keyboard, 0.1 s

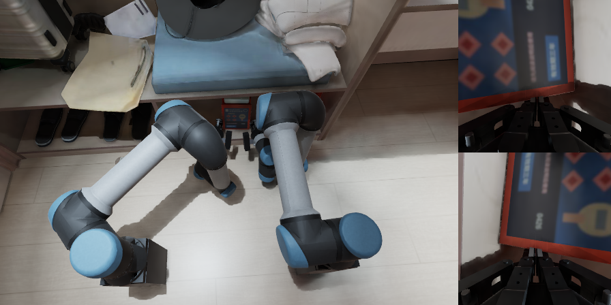R 102 1116 749, -21 43 88, -10 -90 42, 1. L -55 1119 758, 17 43 89, -9 90 -42, 1. Camera 1175, -1 89 46, 100 1 0

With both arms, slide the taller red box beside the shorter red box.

R> d6 r1 s2 e1 x1 L> d6 w1 e1 x1
